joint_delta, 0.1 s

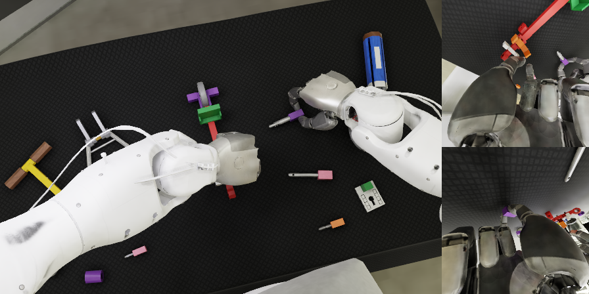R joints 49 -49 24 81 -115 10 -3, 508 -187 25, 4 25 -97, -99 -9 -6, 12, tips -39 -86 192, -38 -106 193, -20 -77 100, 0 -78 94, 18 -84 82. L joints 103 -27 -37 93 -128 -15 17, 409 -11 103, 26 -8 -96, 7 -99 10, 9, tips -39 87 190, -39 103 189, -22 77 101, -3 78 96, 16 84 85. Camera 239 62 940, 25 -6 -97, -24 -97 0

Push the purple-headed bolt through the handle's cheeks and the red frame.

R598577413381505482550488 L500500500500500500500501i500500500r500500500
